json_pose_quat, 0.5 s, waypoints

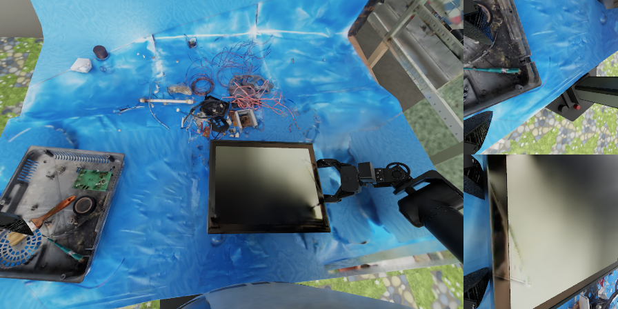R 322 -319 12, 22 68 -70, 98 -16 15, 92. L 158 480 137, -26 -45 -85, -87 49 0, 92. Camera 148 42 679, 40 -12 -91, -9 -99 9
{"right": {"position": [0.322, -0.319, 0.012], "rotation": [0.193, -0.685, -0.618, -0.333], "gripper": 0.092}, "left": {"position": [0.158, 0.480, 0.137], "rotation": [0.234, 0.487, -0.830, 0.136], "gripper": 0.092}}

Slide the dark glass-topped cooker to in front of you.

{"right": {"position": [0.316, -0.278, 0.017], "rotation": [0.212, -0.671, -0.631, -0.327]}, "left": {"rotation": [0.233, 0.487, -0.831, 0.137]}}
